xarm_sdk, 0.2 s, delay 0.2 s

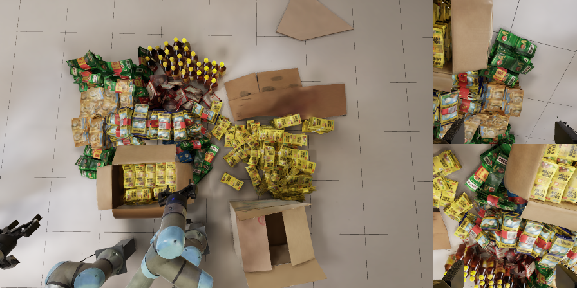R 378 -314 678, 47 -1 -88, -2 100 -3, 88. L 373 315 673, 46 1 -89, -1 100 1, 87. Camera 424 -480 1550, 10 -2 -100, -21 -98 0
right.set_servo_cartesian([377.9, -314.2, 677.7, -178.3, 28.2, -178.0])
right.set_gripper_position(850)
left.set_servo_cartesian([372.7, 314.8, 673.4, 179.4, 27.7, -179.4])
left.set_gripper_position(849)

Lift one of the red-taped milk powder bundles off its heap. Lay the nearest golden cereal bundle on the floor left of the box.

right.set_servo_cartesian([405.0, -303.4, 650.6, -178.7, 26.9, -179.3])
left.set_servo_cartesian([411.3, 320.3, 639.5, 179.4, 25.8, -179.5])
